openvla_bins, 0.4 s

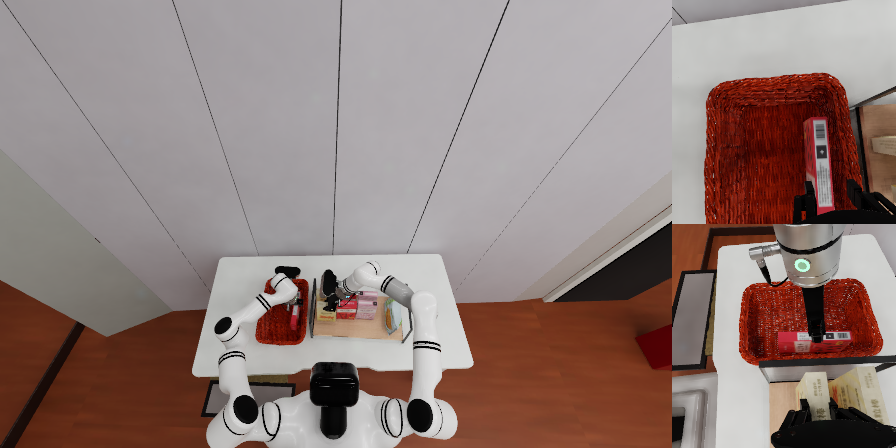R -38 329 1178, -44 54 72, 5 -79 62, 21. L -180 348 1259, -1 44 90, 100 7 -2, 39. Camera 1344, 3 -62 -78

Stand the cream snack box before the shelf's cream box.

125 120 150 130 128 125 62 128 143 157 128 129 129 165
